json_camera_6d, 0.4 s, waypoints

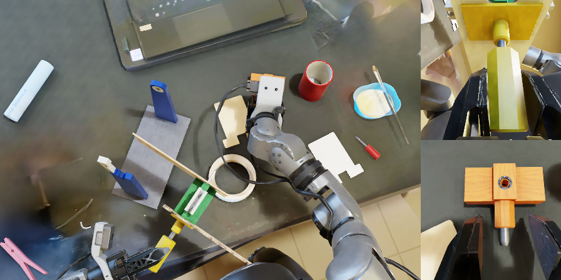R 119 -89 1033, 10 -52 85, 99 12 -4, 40. L -79 190 820, 91 -41 10, 5 -13 -99, 26. Camera 979, 0 -30 -95
{"right": {"position": [0.119, -0.089, 1.033], "rotation": [0.083, -0.843, -0.531, 0.992, 0.122, -0.038], "gripper": 0.040}, "left": {"position": [-0.079, 0.190, 0.820], "rotation": [-0.415, -0.905, 0.096, 0.049, -0.127, -0.991], "gripper": 0.026}}

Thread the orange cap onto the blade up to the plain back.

{"right": {"position": [0.121, -0.093, 1.041], "rotation": [0.080, -0.839, -0.539, 0.992, 0.120, -0.040], "gripper": 0.035}, "left": {"position": [-0.080, 0.190, 0.820], "rotation": [-0.416, -0.904, 0.095, 0.048, -0.126, -0.991], "gripper": 0.000}}
